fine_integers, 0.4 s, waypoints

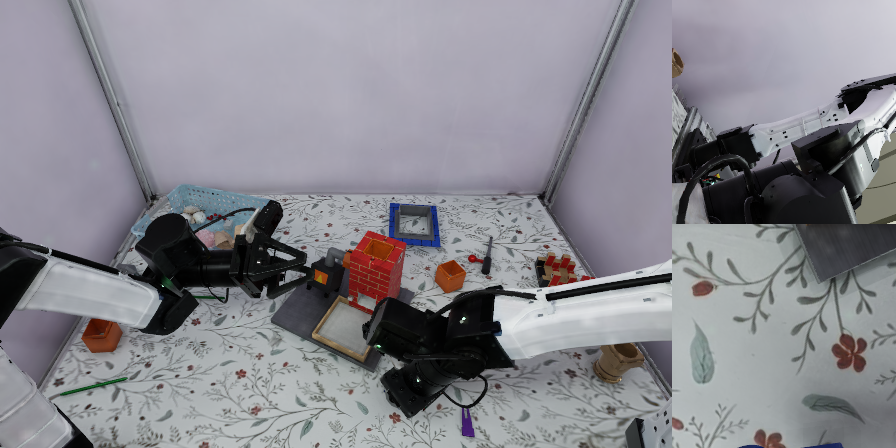R 131 -79 62, 21 22 -95, 63 -78 -4, 35. L 222 77 256, -8 -99 10, -36 12 92, 61. Camera -184 17 678, 77 1 -64, 1 -100 -1
13061,-7878,6221,-28078,-9840,-4109,3529,22212,7657,25631,14358,-3320,2460,6145

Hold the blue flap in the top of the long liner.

14336,-6024,10819,-24127,-12164,-7155,2260,22233,7595,25646,14382,-3262,2468,6168
